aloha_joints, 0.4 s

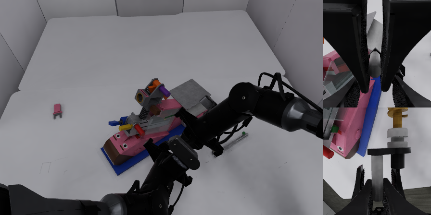R joints 25 98 -69 34 50 44, 300 -39 180, 8 56 -83, -56 -66 -50, 10. L joints -66 103 -48 -63 -43 72, 304 -27 157, 82 -37 -43, -56 -66 -50, 36. Camera 7 37 688, 63 -5 -77, -8 -100 0
[-1.145, 1.792, -0.829, -1.105, -0.746, 1.260, 0.35, 0.435, 1.702, -1.202, 0.600, 0.865, 0.763, 0.10]

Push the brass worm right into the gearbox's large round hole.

[-1.147, 1.785, -0.817, -1.112, -0.752, 1.261, 0.35, 0.427, 1.704, -1.209, 0.604, 0.877, 0.756, 0.00]
